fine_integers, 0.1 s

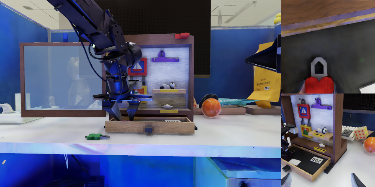R 325 -261 175, 88 47 -1, 47 -88 0, 67. L 487 25 30, 44 -12 -89, -26 -97 1, 31. Camera -39 -17 124, 100 0 -3, 0 -100 0
32458,-26059,17549,-19583,-4845,-19452,6680,48671,2541,2967,29651,-3825,7179,3107

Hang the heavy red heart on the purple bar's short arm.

32448,-26062,17563,-19587,-4838,-19449,6746,48482,2640,2886,29682,-3823,7029,0
